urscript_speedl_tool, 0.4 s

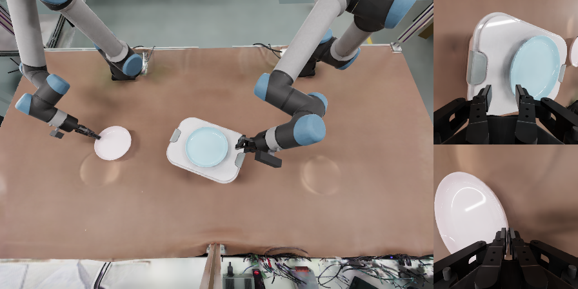R -633 874 358, 49 86 -16, -81 51 29, 4. L 90 688 229, -52 85 10, -83 -53 17, 34. Camera 940, -2 94 34, 100 2 0

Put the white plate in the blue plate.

speedl(in_tool([0.000, -0.032, -0.046, 0.00, 0.00, 0.00]), a=5) # right
rq_move(255) # right
speedl(in_tool([0.010, -0.013, -0.055, 0.00, 0.00, 0.00]), a=5) # left
rq_move(152) # left
